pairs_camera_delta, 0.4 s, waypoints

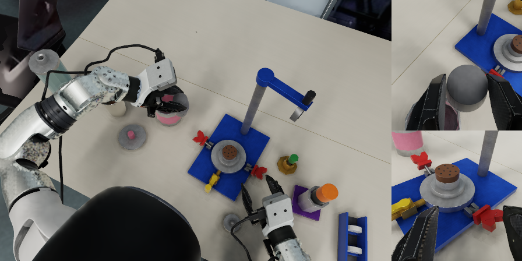R 132 116 632, -29 -75 59, 95 -30 9, 54. L -34 -68 640, 79 11 60, 19 89 -41, 35. Camera 697, 0 -40 -92

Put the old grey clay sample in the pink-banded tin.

R: position x=-19 y=-21 z=+15 rotation rx=-3.8 ry=-2.7 rz=-6.1 grip=-1 | L: position x=-20 y=-18 z=+9 rotation rx=+0.9 ry=+0.1 rz=-0.9 grip=-6
